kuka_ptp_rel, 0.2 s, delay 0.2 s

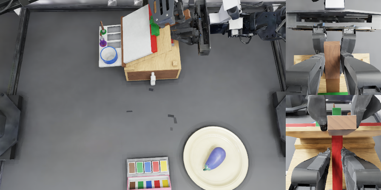R joints -49 19 41 -55 -66 25, 233 -60 149, 1 100 -8, 100 -1 -1, 14. L joints 28 27 -24 -19 56 34, 234 -82 212, 0 -58 -81, -100 -2 1, 20. Camera -116 8 679, 30 1 -95, -1 -100 -1

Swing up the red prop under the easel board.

R: PTP_REL {A1 -0.34, A2 -0.03, A3 0.00, A4 -0.18, A5 0.12, A6 0.04}
R: GRIP(11.0)
L: PTP_REL {A1 -0.04, A2 -0.15, A3 0.09, A4 -0.12, A5 -0.06, A6 -0.06}
L: GRIP(18.4)
